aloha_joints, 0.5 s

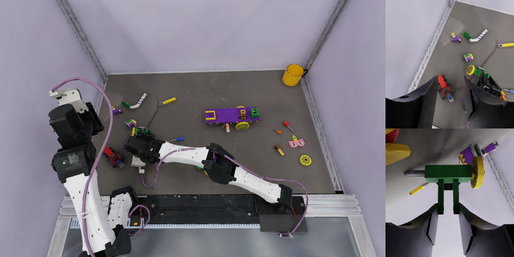R joints 73 154 137 -32 35 -110, 314 275 80, 69 34 -63, -1 88 47, 31. L joints 18 46 74 -52 -2 0, 224 386 348, 86 32 -40, 35 -94 -1, 36. Camera -162 12 954, 49 4 -87, 0 -100 -4
[0.314, 0.795, 1.295, -0.903, -0.041, -0.007, 0.41, 1.275, 2.684, 2.390, -0.564, 0.614, -1.919, 0.34]

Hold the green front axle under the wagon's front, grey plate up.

[0.309, 0.814, 1.325, -0.941, -0.043, -0.016, 0.63, 1.280, 2.664, 2.361, -0.566, 0.611, -1.908, 0.50]
